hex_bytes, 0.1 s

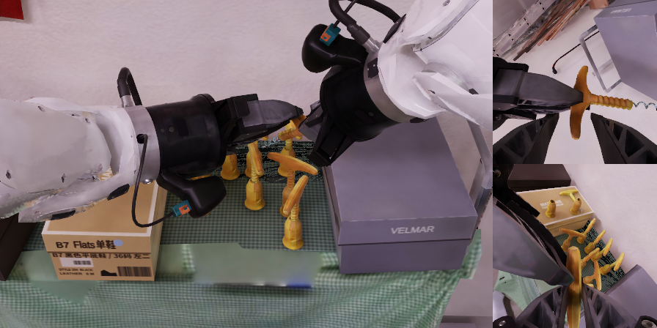R 63 434 498, -44 75 49, 50 -24 83, 12. L 35 416 500, 88 19 44, -40 79 46, 39. Camera 728, -1 70 72, 100 2 0

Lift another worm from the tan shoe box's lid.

800800800800800800FFF8008008008008008007AB
